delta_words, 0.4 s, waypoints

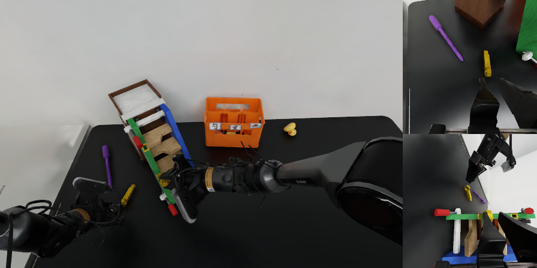R -115 506 276, -88 43 22, -30 -84 45, 22. L -274 582 237, 14 83 55, 96 1 -27, 30. Camera 628, -3 76 65, 100 4 0

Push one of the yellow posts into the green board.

R right 3 down 5 away 2 cw 1 tipright 1 open 44 L right 5 up 6 away 7 tipaway 2 tipright 1 close 1
